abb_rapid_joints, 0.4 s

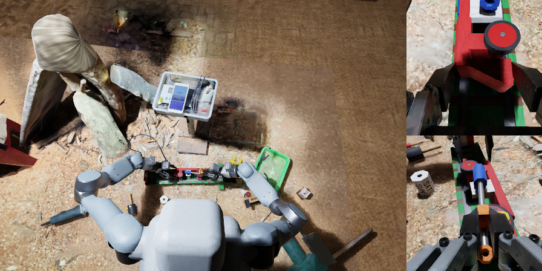R joints -42 53 -23 75 21 3 -49, 386 -9 147, 6 85 -52, 99 -12 -8, 11. L joints 9 -42 75 -64 -44 -17 43, 396 158 102, -3 -71 -70, -99 -5 9, 57. Camera 25 -30 1568, 40 1 -92, 3 -100 0
T_ROB_R: MoveAbsJ [-42.1,52.9,-22.8,74.5,20.8,3.2,-49.3], vmax, fine, tool0;
T_ROB_R: g_MoveTo 10.9;
T_ROB_L: MoveAbsJ [9.2,-41.9,75.4,-64.4,-43.6,-16.9,42.7], vmax, fine, tool0;
T_ROB_L: g_MoveTo 57.0;

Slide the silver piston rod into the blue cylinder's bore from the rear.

T_ROB_R: MoveAbsJ [-42.1,53.5,-23.0,74.5,20.6,2.8,-49.0], vmax, fine, tool0;
T_ROB_R: g_MoveTo 0.0;
T_ROB_L: g_MoveTo 16.0;
